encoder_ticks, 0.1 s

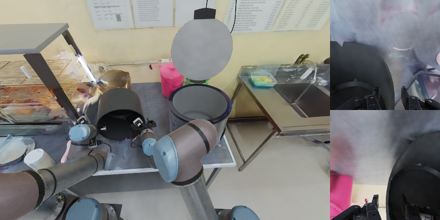R joints 127 -51 114 -219 -108 9, 545 162 147, 88 27 -38, -29 96 0, 43. L joints 80 -97 148 -178 -73 -21, 457 443 147, 61 19 -77, -30 96 0, 41. Camera -85 -9 916, 69 3 -72, 4 -100 0
3492,1473,3342,-447,820,2146,43,2957,950,3735,24,1220,1809,41

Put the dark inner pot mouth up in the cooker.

3492,1473,3341,-446,822,2145,3,2958,951,3733,24,1219,1809,1
